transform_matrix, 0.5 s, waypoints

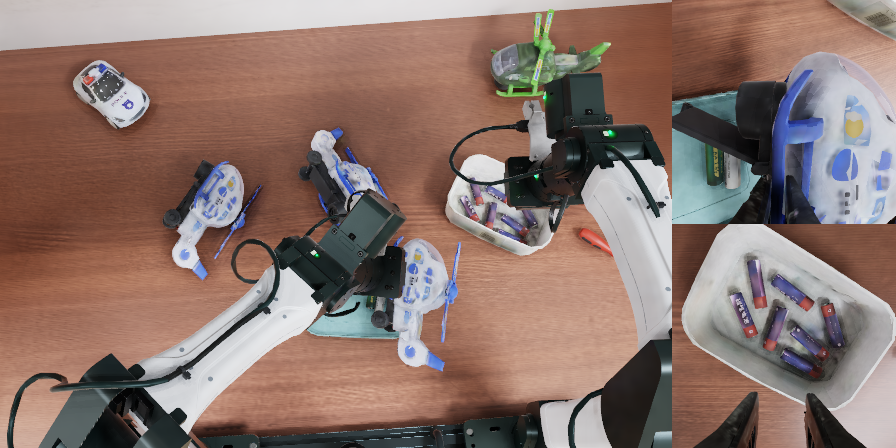R 340 -257 156, 23 -1 -97, -3 -100 0, 22. L 245 -53 119, 17 -46 -87, -26 -87 41, 5. Camera 54 33 900, 32 -2 -95, -6 -100 0
right matrix: 0.973 -0.031 0.228 0.340 -0.030 -1.000 -0.009 -0.257 0.229 0.002 -0.974 0.156; gripper: 0.022
left matrix: 0.951 -0.258 0.173 0.245 -0.153 -0.874 -0.461 -0.053 0.270 0.412 -0.870 0.119; gripper: 0.005

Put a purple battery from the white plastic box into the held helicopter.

right matrix: 0.973 -0.032 0.227 0.340 -0.031 -0.999 -0.008 -0.257 0.227 0.001 -0.974 0.156; gripper: 0.023
left matrix: 0.970 -0.169 0.172 0.246 -0.018 -0.761 -0.648 -0.038 0.241 0.626 -0.742 0.119; gripper: 0.000
